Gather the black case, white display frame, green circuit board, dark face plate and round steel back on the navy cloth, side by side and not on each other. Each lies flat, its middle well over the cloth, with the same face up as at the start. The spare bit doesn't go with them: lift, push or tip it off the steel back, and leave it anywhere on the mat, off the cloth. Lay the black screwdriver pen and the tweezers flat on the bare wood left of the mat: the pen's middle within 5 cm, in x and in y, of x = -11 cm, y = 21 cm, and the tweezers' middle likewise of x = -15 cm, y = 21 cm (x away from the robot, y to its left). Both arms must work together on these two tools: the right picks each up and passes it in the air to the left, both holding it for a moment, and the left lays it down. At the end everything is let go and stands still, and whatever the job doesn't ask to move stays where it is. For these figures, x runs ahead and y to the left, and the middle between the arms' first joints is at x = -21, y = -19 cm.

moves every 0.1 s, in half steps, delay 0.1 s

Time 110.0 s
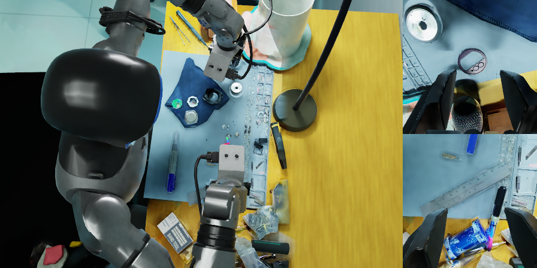C574 R515712278500596528600502495054e503659230 L516725357498600500408498540042e480651366

hold
L502502500
L502506500
L504508500
L502508502
L502508502
L500508502
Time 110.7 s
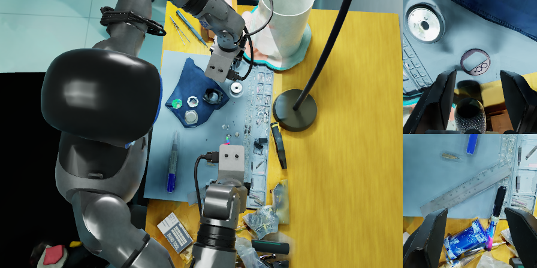C574 R515712278500596528600502495054e503659230 L517726357499600500408499540042e481651365

L500508500
L500508500
L500510500
L500510500
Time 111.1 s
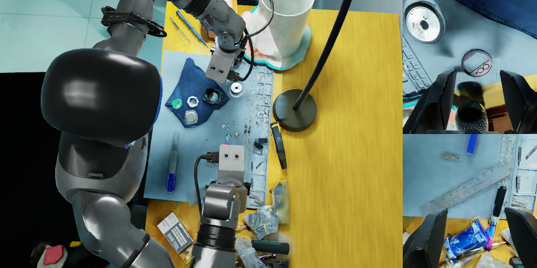C574 R515712278500596528600502495054e503659230 L517727357499600501409499540042e482652365

L500510500
L500508500
L500508500
L500508500
